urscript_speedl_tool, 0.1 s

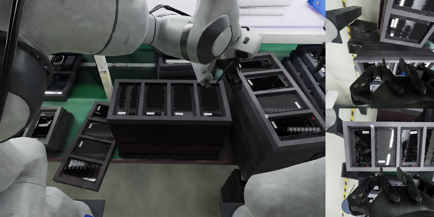R 545 498 539, -21 98 -4, -15 1 99, 42. L 234 499 491, 37 93 5, -15 0 99, 42. Camera 991, 0 79 62, 100 0 0

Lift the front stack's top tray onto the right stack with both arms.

speedl(in_tool([0.000, 0.000, 0.000, 0.00, 0.00, 0.00]), a=5) # right
rq_move(134) # right
speedl(in_tool([0.000, 0.000, 0.000, 0.00, 0.00, 0.00]), a=5) # left
rq_move(134) # left
